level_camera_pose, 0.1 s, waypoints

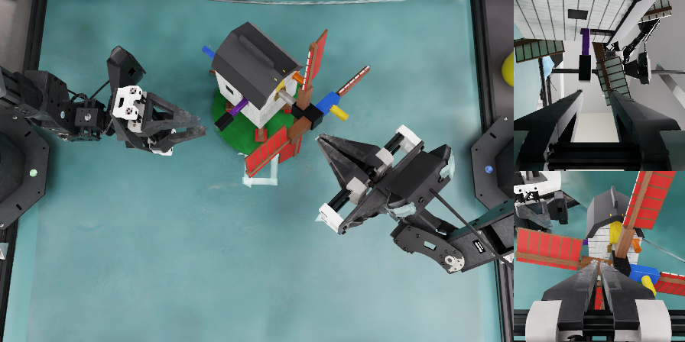R 80 574 166, -69 17 70, 71 0 70, 0. L -102 635 209, 99 -15 -8, -15 -98 11, 26. Camera 786, -2 98 22, 100 2 0
R520643291431517570571500570000 L475659302599485492485402511026

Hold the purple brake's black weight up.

R520643291430517569570500571000 L474661303599487495488401509026
